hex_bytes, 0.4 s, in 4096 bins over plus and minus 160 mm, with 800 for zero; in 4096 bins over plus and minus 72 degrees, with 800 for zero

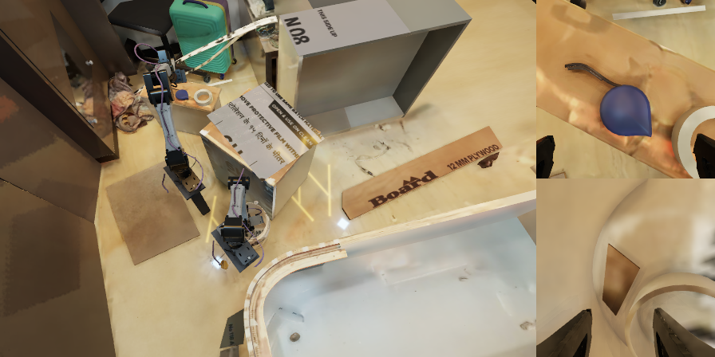R -117 1568 471, 10 95 31, 32 27 -91, 38. L -523 1136 1165, -12 83 54, 98 0 22, 89. Camera 1559, 0 90 44, 100 0 0

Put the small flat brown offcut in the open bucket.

8117C473081682181B924800800800800800800000
